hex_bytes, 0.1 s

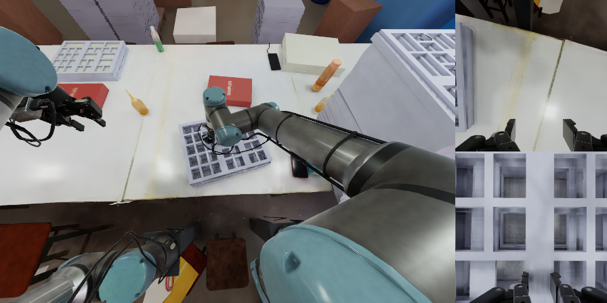R -40 639 310, -2 100 -6, -95 -4 -30, 28. L -437 390 249, 0 100 -1, -96 -1 -29, 60. Camera 1436, 3 92 38, 100 -3 0

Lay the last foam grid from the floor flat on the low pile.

80180080D800800800FF380080080080080080050E
